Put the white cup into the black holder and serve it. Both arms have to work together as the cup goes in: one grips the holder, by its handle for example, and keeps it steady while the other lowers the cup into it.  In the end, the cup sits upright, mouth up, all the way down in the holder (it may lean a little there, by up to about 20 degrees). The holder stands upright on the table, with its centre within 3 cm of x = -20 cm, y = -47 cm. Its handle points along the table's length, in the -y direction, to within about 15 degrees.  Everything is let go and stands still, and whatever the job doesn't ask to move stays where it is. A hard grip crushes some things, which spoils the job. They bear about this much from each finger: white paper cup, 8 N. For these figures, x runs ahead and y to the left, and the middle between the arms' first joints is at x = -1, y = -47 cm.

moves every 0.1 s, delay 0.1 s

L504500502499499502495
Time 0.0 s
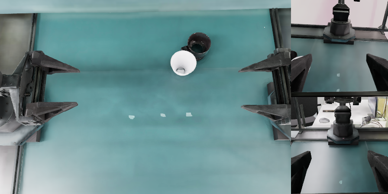C575 R545625284400499497497497600069 L460626288600501502502493400068

L508499503498499504495
L520496507496498508492
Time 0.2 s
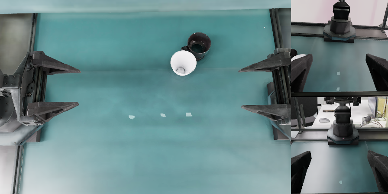C575 R545625284400499497497497600069 L461628288600505502503492400064

L529492512495496511494
L536493517493494514491
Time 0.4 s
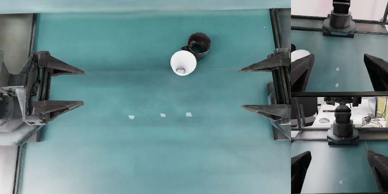C575 R545625284400499497497497600069 L466628289599513503505490401059

L538494519492494516494
L526493514494495510500
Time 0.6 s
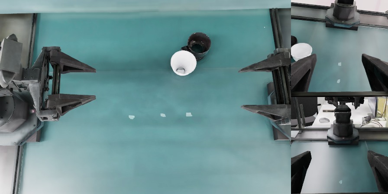C575 R545625284400499497497497600069 L472629292597524506509487401054

L526495514494495510494
L531497516493495512494
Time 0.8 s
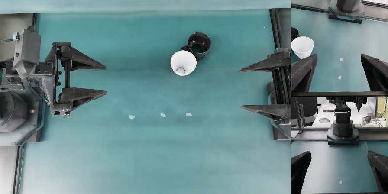C575 R545625284400499497497497600069 L476629293595531507512484402052

L524496514494496509500
L525497516493495509493
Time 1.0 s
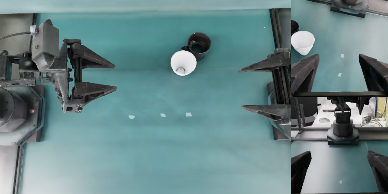C575 R545625284400499497497497600069 L481631296592539508516481403049

L529499518492495511494
L522498515494495508500
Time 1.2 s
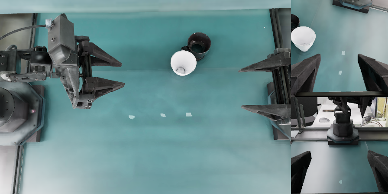C575 R545625284400499497497497600069 L486632298588547508520479404043

L523500517494495509494
L527502519493495511494
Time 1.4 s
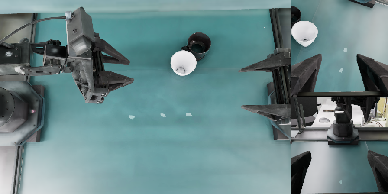C575 R545625284400499497497497600069 L490634300584553508523477405041

L521499516494495508500
L521501518493495508494
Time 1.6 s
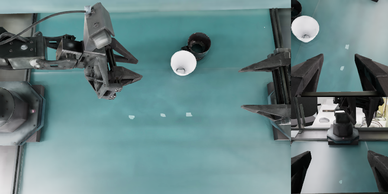C575 R545625284400499497497497600069 L494637302579560508528475407038

L524504519492495510494
L519502517494495508500
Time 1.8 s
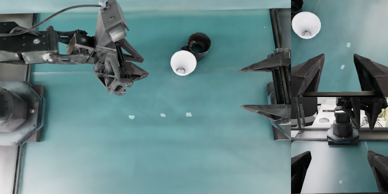C575 R545625284400499497497497600069 L498640305574566506531473409033

L518504519493495508493
L521506521492495510494
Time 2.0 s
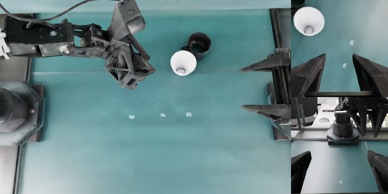C575 R545625284400499497497497600069 L501642307570571505535472411030

L516502519494495507500
L516504520493495508500
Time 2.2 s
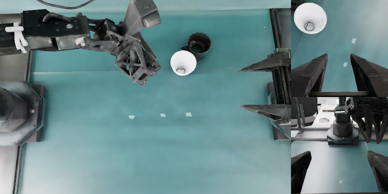C575 R545625284400499497497497600069 L504646310564577503540471413027

L518508521491495510500
L514504518493495507500
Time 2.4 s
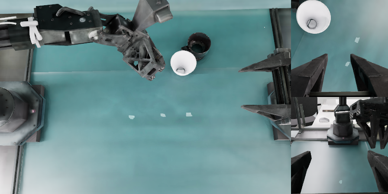C575 R545625284400499497497497600069 L507650312557582500543470415027

L512505521493495507500
L514508522492495509500
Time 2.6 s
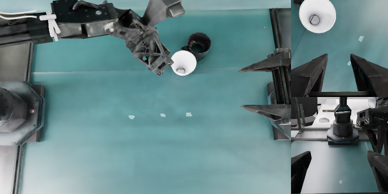C575 R545625284400499497497497600069 L509653315552585498547469417027

L511504519493495507500
L509506520493495508500
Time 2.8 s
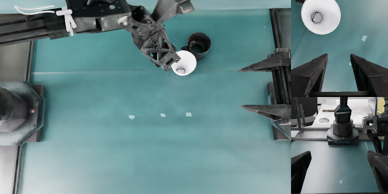C575 R545625284400499497497497600069 L511658318545589495551469420027

L510509522491495509500
L507506518493496507500
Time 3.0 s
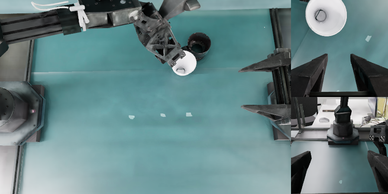C575 R545625284400499497497497600069 L513662320539592491555469422027

L505505519493495506500
L505503517494496506500
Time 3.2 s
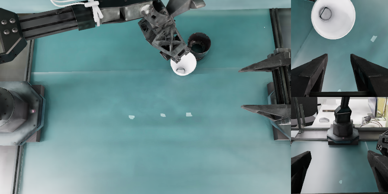C575 R545625284400499497497497600069 L514666323533593487558469425027

L504503517494496506500
L502497514496496503500
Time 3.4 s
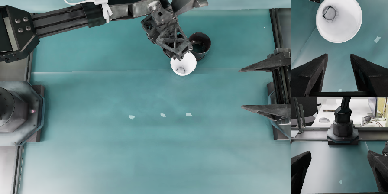C575 R545625284400499497497497600069 L514670325527595484561470427027

L502493512497497501500
L502492511497497501500
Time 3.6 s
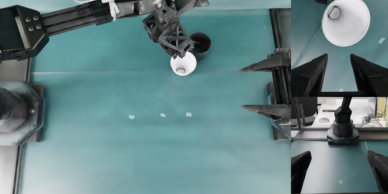C575 R545625284400499497497497600069 L514673327525595482563470428027

L501492511497497501500
L501489510498497500500
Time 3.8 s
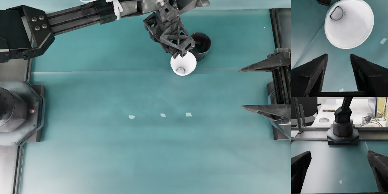C575 R545625284400499497497497600069 L514675327522595479564470429027

L501489510499497500500
L501486508
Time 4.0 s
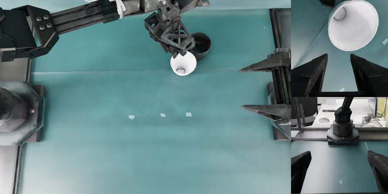C575 R545625284400499497497497600069 L514676328520595478565470430027

L501487508499498499500
L501488510499497499500
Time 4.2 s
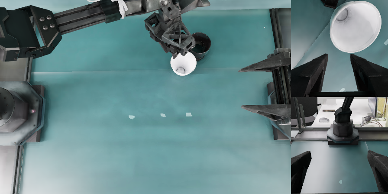C575 R545625284400499497497497600069 L514677329519596477566471431027

L501486510499497499500
L501484508500498498500
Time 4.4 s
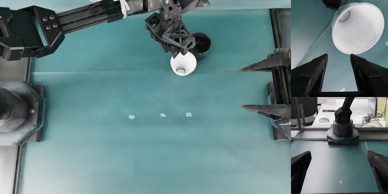C575 R545625284400499497497497600069 L514679329517596476567471431027

L501481506500498497500
L501480505501498496500
